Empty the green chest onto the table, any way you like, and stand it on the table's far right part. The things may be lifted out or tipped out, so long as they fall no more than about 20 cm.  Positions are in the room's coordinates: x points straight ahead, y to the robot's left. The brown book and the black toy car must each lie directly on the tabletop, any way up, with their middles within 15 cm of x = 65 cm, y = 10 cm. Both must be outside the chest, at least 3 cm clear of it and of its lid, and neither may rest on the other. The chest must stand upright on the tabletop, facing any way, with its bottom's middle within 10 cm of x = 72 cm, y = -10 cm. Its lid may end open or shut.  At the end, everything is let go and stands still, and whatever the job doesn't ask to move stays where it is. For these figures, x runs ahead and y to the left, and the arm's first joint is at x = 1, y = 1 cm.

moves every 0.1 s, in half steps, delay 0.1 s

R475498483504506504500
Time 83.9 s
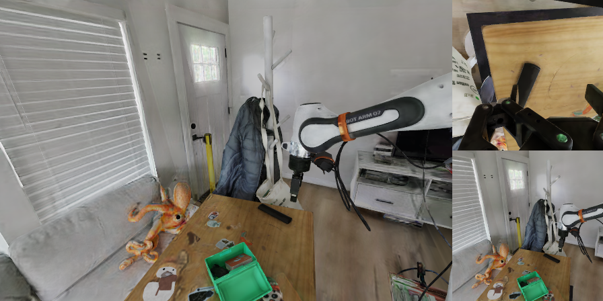C521 R561614406493600493457491410088e639521317

R451498464507514510500
R428496447511520514500
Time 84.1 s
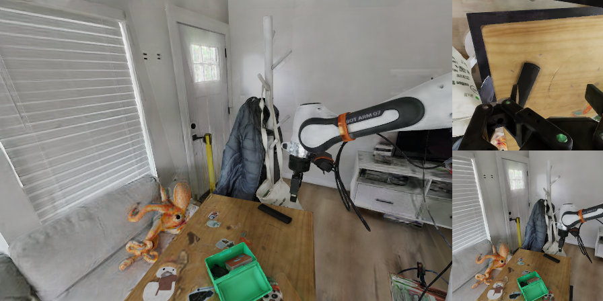C521 R557614405491600496454492411088e639521317

R441494452508516514500
R442492447510518516487
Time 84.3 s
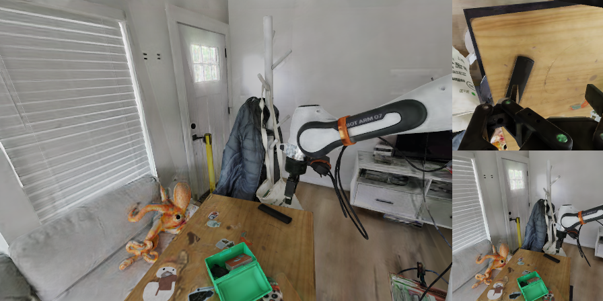C521 R553614402489599498452493412088e640521316

R441490446510520518487
R432490440513524521490
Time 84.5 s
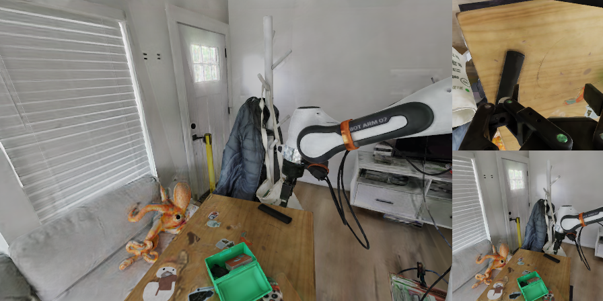C521 R547614398485599502448494415075e641521314

R448492450510518516500
R447492446510518516489
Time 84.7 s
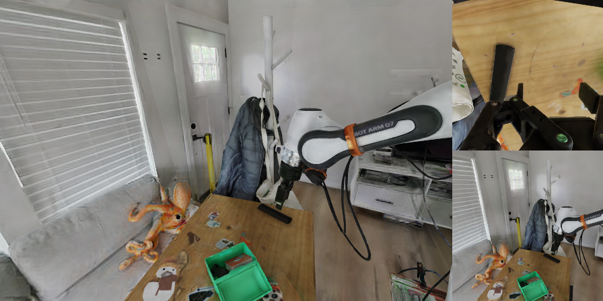C521 R542614394482598505445494417075e642521312

R442492447511520517489
R432494443514524517490
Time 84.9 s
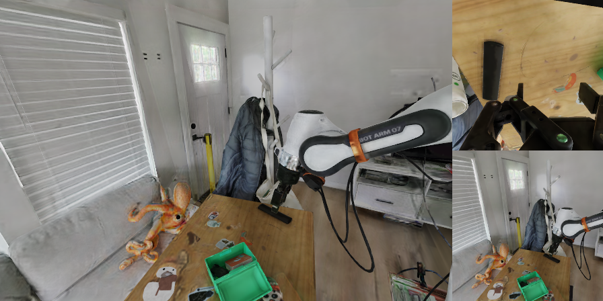C521 R537613391479597509441494419064e642521311

R451496453510518513500
R449496452511518511490
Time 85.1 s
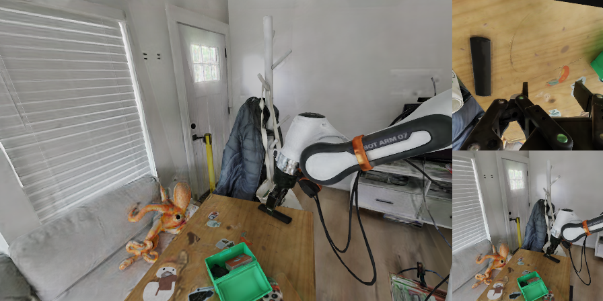C521 R533613387476597511438494421064e642521310

R448494456515520513489
R437494450517524514492
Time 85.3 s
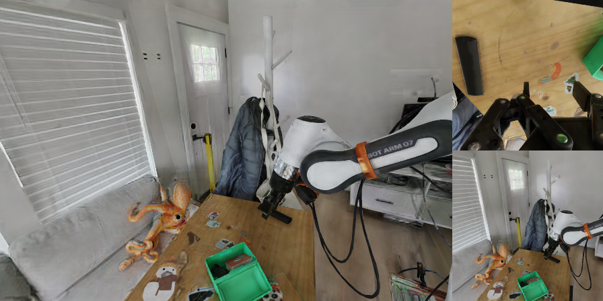C521 R528613383474595516434494425053e642521308

R455496460514518511500
R455496460516518510489
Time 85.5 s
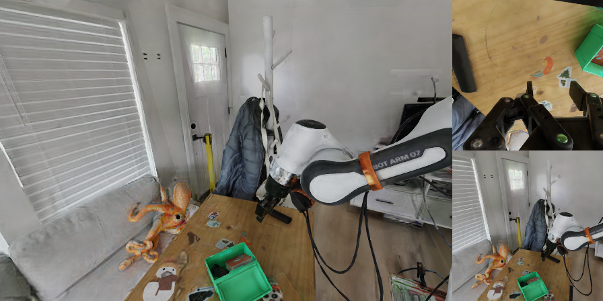C521 R523613379472594519432495427053e641521308

R452496466516522510489
R441496463520524511492
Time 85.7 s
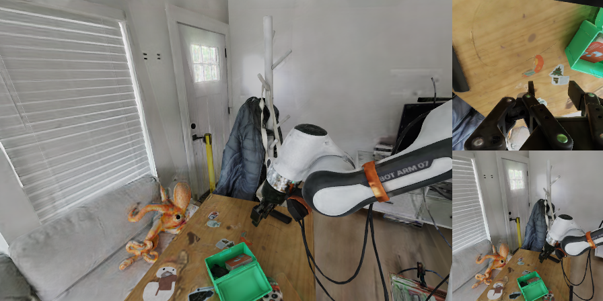C521 R520613376471593523429495430042e640521306

R455500471514518509500
R448504470514518509494
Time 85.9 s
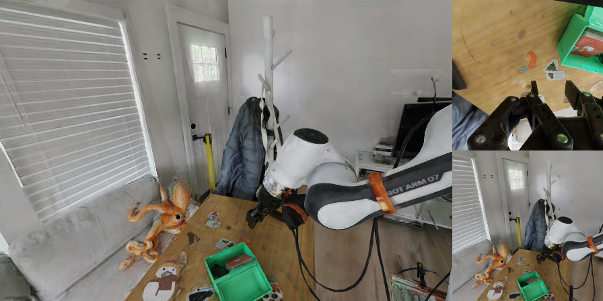C521 R515613371470591529425497433042e638521304

R441506471516520510494
R428506467518524510494
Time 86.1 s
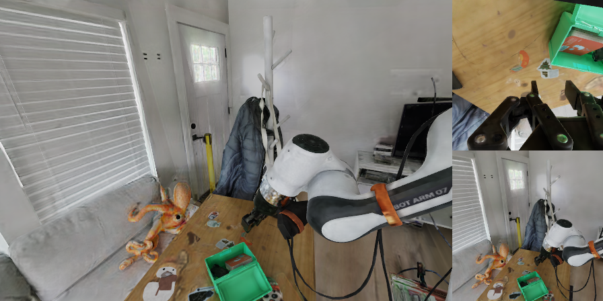C521 R513613370469589533423497436036e637521303

R441504474514518509500
R434502473514518509500
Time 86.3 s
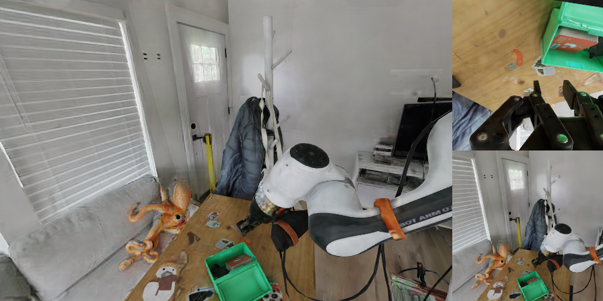C521 R507614365470587539420499440036e634521301

R428498473514520509500
R420498470516522510500
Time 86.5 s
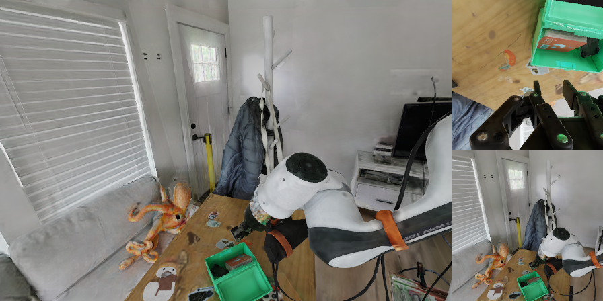C521 R503614362469584544417499444036e630522301

R432500474511518509500
R441500480510516504500
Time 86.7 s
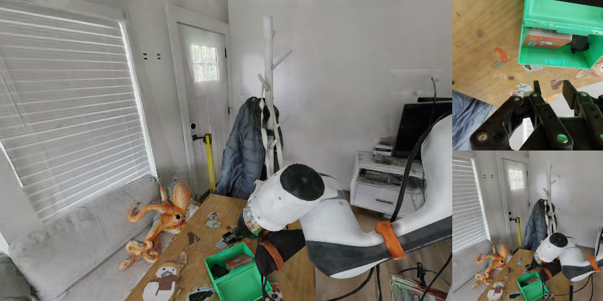C521 R499614359469582547416499446036e628522301

R449498488508516503500
R453498490508516503500
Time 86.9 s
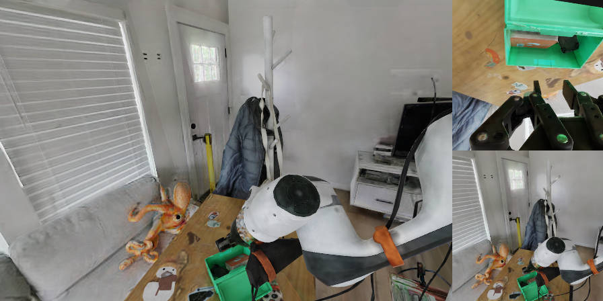C521 R495615357470581551414499449036e624522303

R456498490508514503500
R462498493507512501500
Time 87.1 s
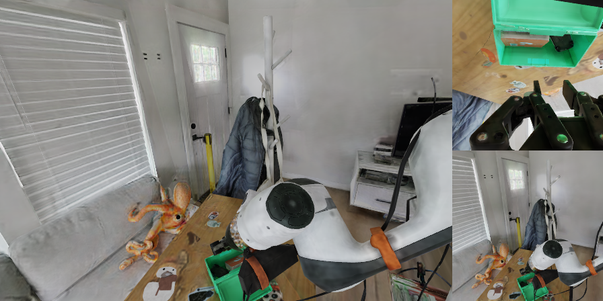C521 R493615356470580553413500451036e623522304

R467498496506510503500
R470498498504508501500
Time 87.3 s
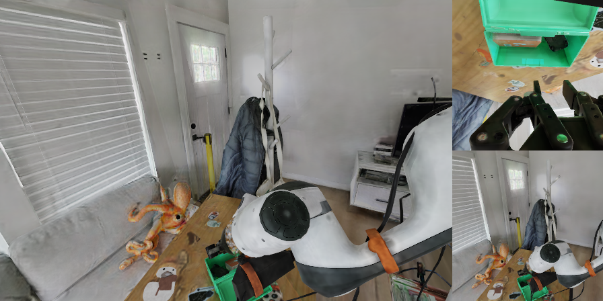C521 R491615354471579555412500453036e621522305

R473498498504508501500
R475498500504508501500
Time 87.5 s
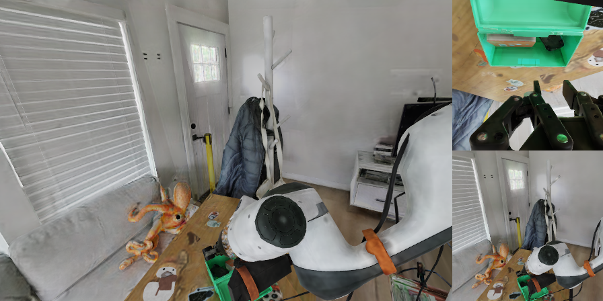C521 R490615354471578556411500454036e620522306

R475498497504508501500
R479498501503506500500
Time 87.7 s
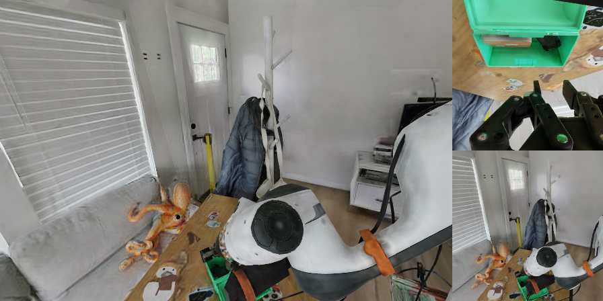C521 R489615353471577557411500455036e618522307

R484496504
R489496508
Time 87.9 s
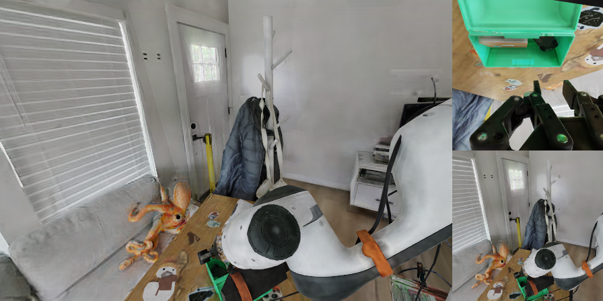C521 R488615352472577557410500456036e617522308

R493496510
R493496510
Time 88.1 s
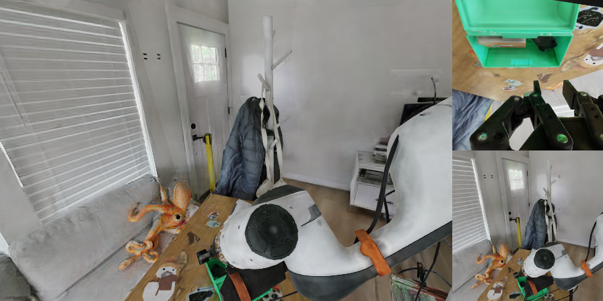C521 R488615352472577557410500456036e617522309

R494496508
R494496506
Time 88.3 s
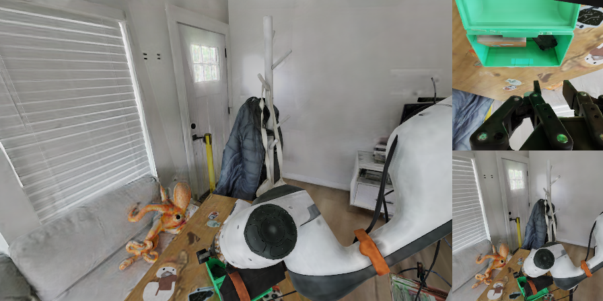C521 R487615353472577558410500457036e617522309

R496498504
hold
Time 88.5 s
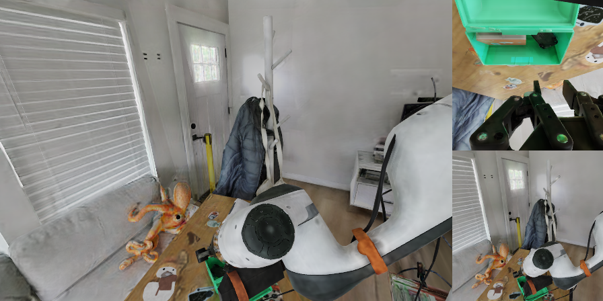C521 R487615353473577558410500457036e616522310

hold
hold
